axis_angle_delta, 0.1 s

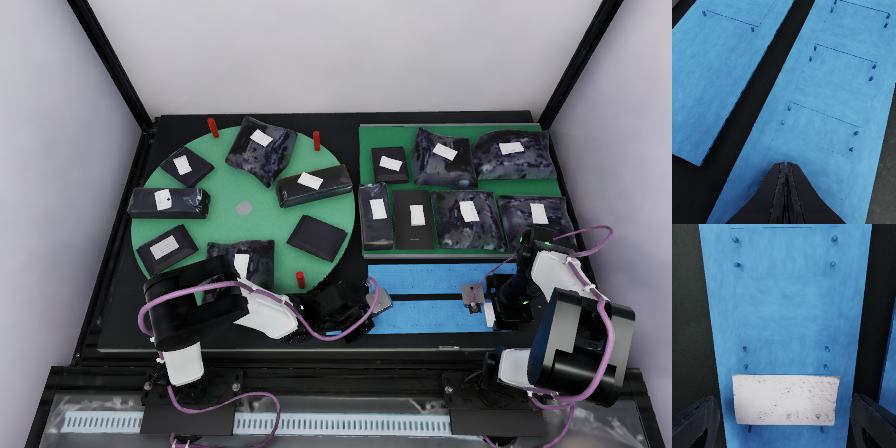R 164 -332 25, -2 13 -99, 100 4 -2, 67. L 161 -69 16, 30 -67 -68, -92 -40 -1, 0. Camera -166 -7 965, 51 2 -86, 2 -100 -2

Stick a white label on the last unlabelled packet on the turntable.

right position: 0.0 -0.2 -0.4; rotation: -0.29 -0.96 0.03 0.5; gripper: 6.6
left position: -0.4 0.7 -0.9; rotation: 0.92 0.40 0.00 2.6
